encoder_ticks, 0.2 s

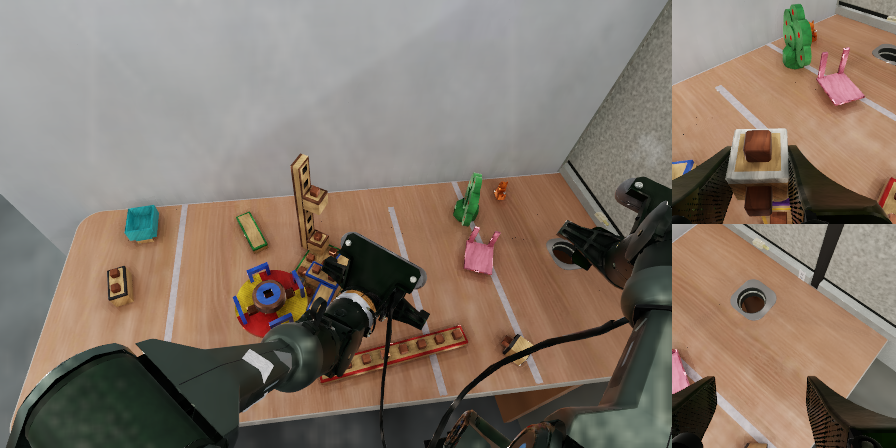R joints -47 67 -51 -3 48 3, 194 -367 197, 36 -39 -85, -75 -67 -1, 56. L joints -47 85 -24 -11 -25 7, 267 -85 113, 66 -54 -52, -64 -77 -2, 31. Camera -31 33 657, 59 -6 -80, -10 -100 0
1508,2805,1472,2013,2589,2087,56,1516,3015,1779,1921,1764,2132,31

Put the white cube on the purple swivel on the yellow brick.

1508,2805,1472,2013,2589,2087,57,1503,3026,1778,1905,1741,2134,0
